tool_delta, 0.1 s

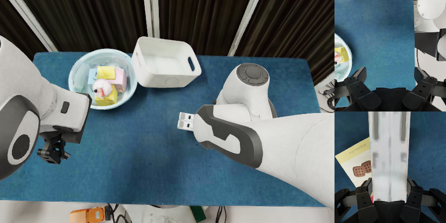R 179 765 265, -2 100 -2, -18 -2 -98, 56. L -227 549 162, -1 100 -2, -13 -2 -99, 85. Camera 859, 1 92 38, 100 -1 0

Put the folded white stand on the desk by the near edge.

R480544492502503497460
